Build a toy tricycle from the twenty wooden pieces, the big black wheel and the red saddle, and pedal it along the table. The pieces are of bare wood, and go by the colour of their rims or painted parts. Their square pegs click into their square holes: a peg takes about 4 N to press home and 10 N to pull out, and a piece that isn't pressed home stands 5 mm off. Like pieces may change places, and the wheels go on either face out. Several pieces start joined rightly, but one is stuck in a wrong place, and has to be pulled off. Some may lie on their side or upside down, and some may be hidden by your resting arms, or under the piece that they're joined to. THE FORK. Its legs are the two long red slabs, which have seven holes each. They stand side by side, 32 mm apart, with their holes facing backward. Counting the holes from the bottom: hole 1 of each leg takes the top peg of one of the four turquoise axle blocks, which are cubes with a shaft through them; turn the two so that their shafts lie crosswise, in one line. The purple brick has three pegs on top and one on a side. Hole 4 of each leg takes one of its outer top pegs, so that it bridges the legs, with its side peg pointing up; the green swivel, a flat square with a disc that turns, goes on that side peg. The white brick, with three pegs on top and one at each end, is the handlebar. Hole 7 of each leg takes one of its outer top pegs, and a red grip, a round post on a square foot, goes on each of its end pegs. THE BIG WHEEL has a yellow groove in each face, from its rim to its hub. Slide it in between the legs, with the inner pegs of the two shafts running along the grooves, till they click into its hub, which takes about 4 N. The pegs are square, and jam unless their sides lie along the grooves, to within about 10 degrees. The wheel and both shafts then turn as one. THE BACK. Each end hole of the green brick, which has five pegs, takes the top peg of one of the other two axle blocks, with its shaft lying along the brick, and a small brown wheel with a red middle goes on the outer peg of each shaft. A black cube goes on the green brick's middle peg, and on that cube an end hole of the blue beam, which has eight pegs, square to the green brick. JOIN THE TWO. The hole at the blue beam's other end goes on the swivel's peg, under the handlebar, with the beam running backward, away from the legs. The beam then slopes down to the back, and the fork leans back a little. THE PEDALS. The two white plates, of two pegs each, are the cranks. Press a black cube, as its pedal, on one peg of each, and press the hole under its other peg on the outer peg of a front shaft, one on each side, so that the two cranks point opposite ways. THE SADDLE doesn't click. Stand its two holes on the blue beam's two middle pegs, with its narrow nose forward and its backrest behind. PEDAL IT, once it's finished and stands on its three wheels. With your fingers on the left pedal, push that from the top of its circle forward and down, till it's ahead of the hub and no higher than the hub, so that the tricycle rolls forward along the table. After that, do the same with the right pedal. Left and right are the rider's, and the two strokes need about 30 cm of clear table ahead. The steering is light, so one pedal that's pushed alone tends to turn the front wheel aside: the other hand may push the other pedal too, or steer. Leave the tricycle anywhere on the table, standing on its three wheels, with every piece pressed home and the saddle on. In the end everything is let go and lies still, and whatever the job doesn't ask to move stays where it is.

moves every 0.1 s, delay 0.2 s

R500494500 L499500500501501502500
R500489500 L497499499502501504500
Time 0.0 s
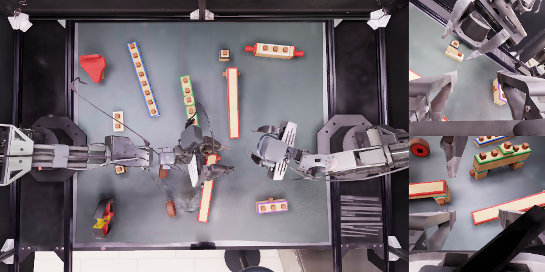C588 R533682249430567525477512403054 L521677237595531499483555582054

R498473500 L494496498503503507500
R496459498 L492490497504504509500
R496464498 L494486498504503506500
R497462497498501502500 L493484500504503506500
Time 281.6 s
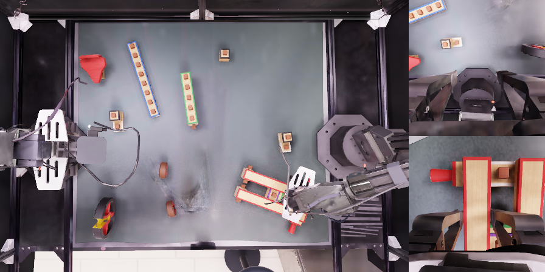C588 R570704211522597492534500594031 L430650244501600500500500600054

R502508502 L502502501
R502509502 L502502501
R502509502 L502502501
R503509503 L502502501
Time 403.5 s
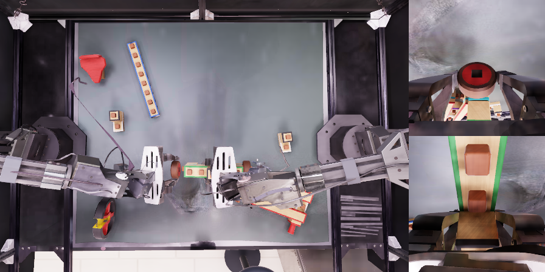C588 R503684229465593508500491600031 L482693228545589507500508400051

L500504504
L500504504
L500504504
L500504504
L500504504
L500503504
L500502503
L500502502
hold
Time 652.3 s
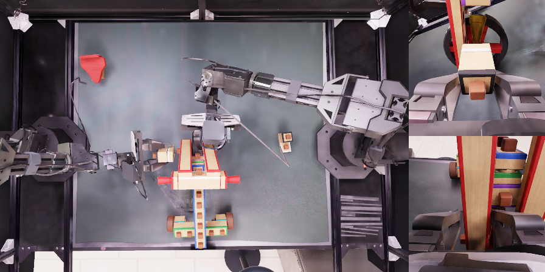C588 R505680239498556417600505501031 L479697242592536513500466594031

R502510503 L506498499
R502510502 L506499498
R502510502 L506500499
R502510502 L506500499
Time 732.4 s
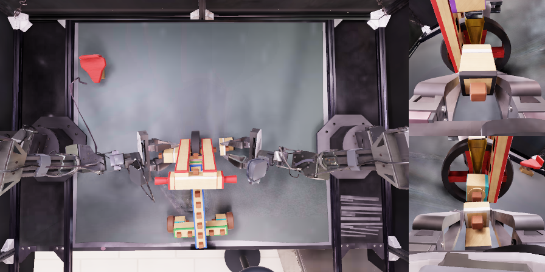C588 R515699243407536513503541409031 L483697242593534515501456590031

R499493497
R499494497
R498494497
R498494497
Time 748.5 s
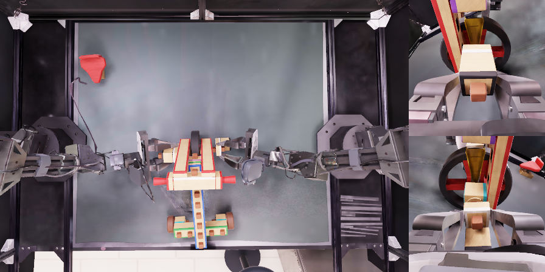C588 R511697243408536514503541409031 L483698242593534516501456590030

R495490498500499503490
R495490497500499503490
R495490498500500503490
R495490498500500503490
R495490497500499503490
R494490498500500503490
R494490498500499503490
R497494497501499503490
R499498496502499503490
R500502496504499503490
R502507495505499502490
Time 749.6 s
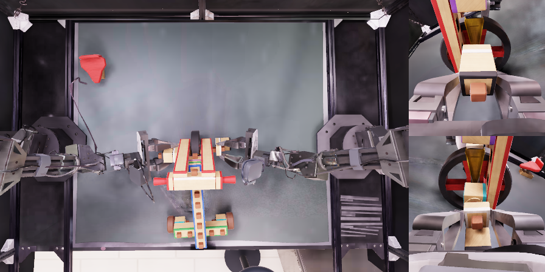C588 R511697243408536514503541409031 L483698242593534516501456590030

R504510495505499501490
R506512495505499500490
R503508496503499499490
R499503496
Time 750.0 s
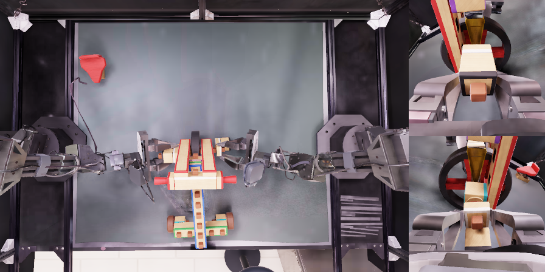C588 R512697243407532515501545411031 L483698242593534515501456590030

R497500498
R495498497
R492495498
R492493498
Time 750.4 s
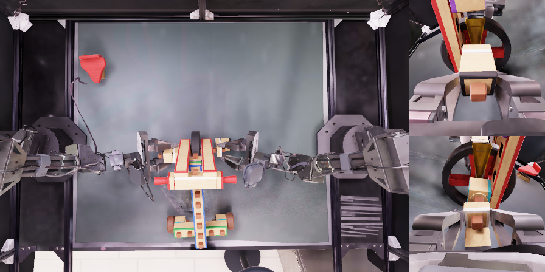C588 R512699242407533515502547412031 L483698242593534515501456590030

R492492498
R492490498
R492489498500500503490
R492488498500500504490
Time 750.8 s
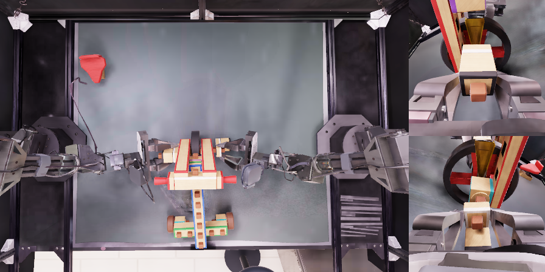C588 R512700242408535515503548412031 L483698242593534516501456590030

R492488498500500503490
R492487497500499503490
R492486497500499504490
R492486497500499504490
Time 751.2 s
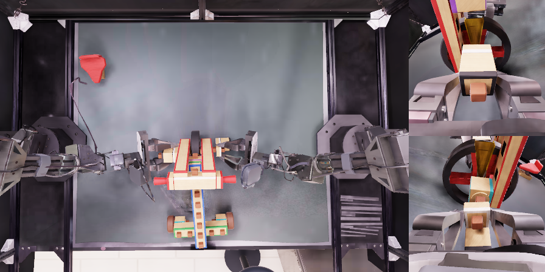C588 R512700243408536516503548412031 L483698242593534516501456590030

R492485497500499504490
R492484498500500504490
R492484498500500504490
R493485497500499504490
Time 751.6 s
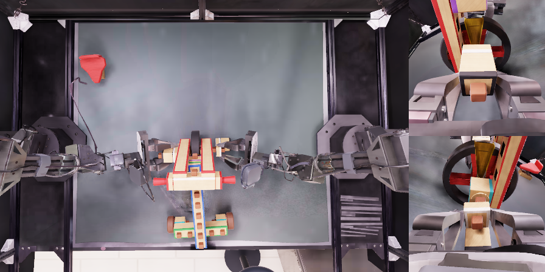C588 R512699242408536516504548412031 L483698242593535516501456590030

R492484497500499504490
R493484498500499504490
R493485497500499504490
R493486497500499504490
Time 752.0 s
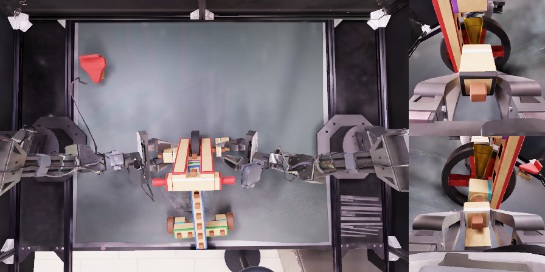C588 R512698243408536516504548412031 L483698242592535516501456590030

R493486497500499504490
R493487497500500504490
R493487498500500504490
R493487497500499505490
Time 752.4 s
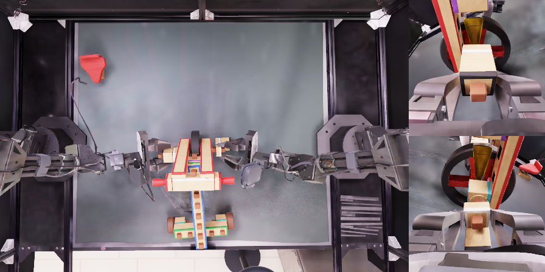C588 R512698243408536516504548412031 L483698242592535516501456590030

R493488497500499504490
R493488496500499504490
R493488496500499504490
R495491496497499504490
R498495496494499504490
R501499495492499504490
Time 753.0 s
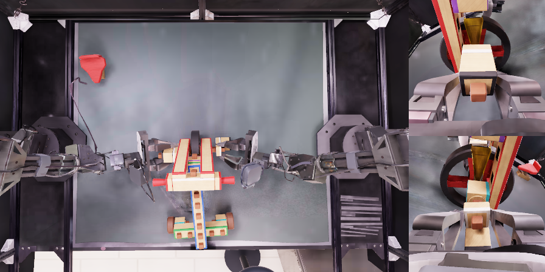C588 R512697243408536516503547412031 L483698242592535516501456590030

R505504497492499502490
R507508498492499501490
R509511498492499500490
R506509499496499499490
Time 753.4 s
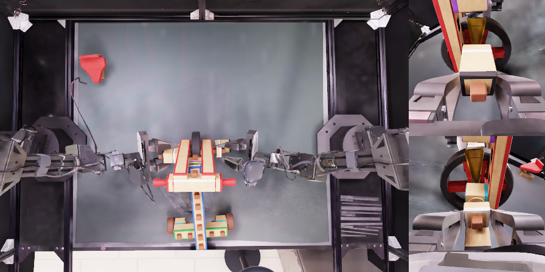C588 R512697242407534513502538408031 L483698242593534515502456590030

R501504499
R499502500
R497501500
R495499500
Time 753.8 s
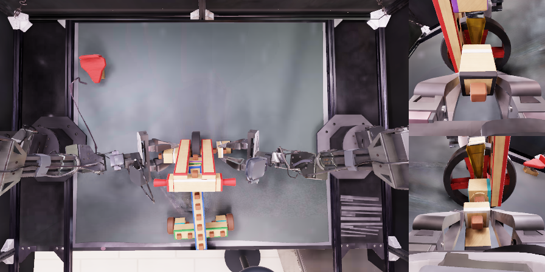C588 R513699241407534510502534406031 L483698242593534515502456590030

R494497500
R496497500
R497496500
R497494499
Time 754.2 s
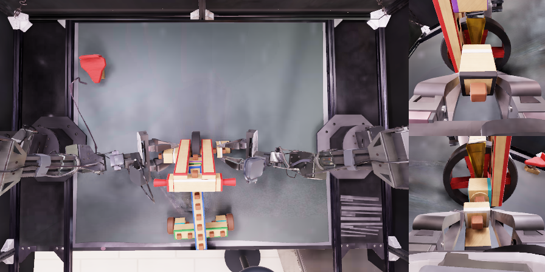C588 R512699242407536510503533406031 L483698242593534515502456590030

R497493500
R498493500
R498494500
R498493500
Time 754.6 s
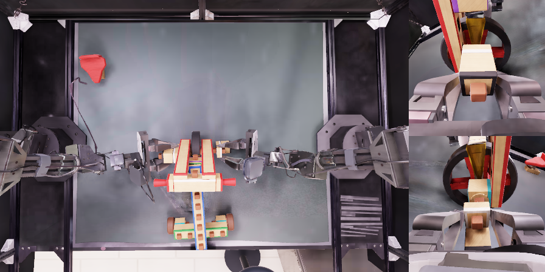C588 R512699242407536510503534406031 L483698242593534515502456590030

R498494500
R498494500
R498494500
R498493500
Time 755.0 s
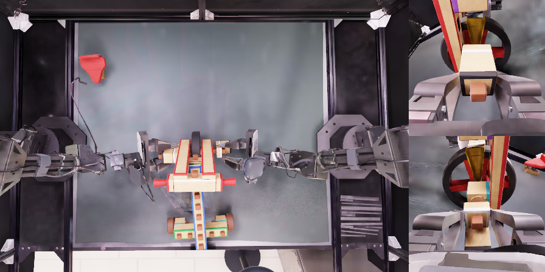C588 R512698242407536510503534406031 L483698242593534515502456590030

R498493500
R498493500
R498494500
R498495500
